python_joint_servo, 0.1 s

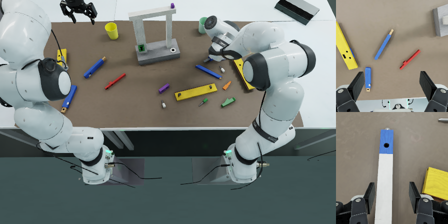R joints 20 17 -10 -116 -47 136 103, 643 -376 72, 32 -51 -80, -84 -55 1, 52. L joints -5 -1 0 -93 1 92 4, 553 404 335, -2 2 -100, -9 -100 -2, 88. Camera -226 3 1034, 40 0 -92, -1 -100 0
right.servo_j([0.348, 0.292, -0.173, -2.028, -0.827, 2.378, 1.805])
right.gripper.move(0.052)
left.servo_j([-0.089, -0.014, -0.003, -1.618, 0.017, 1.598, 0.071])
left.gripper.move(0.088)

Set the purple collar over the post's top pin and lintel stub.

right.servo_j([0.351, 0.333, -0.178, -1.973, -0.834, 2.368, 1.828])
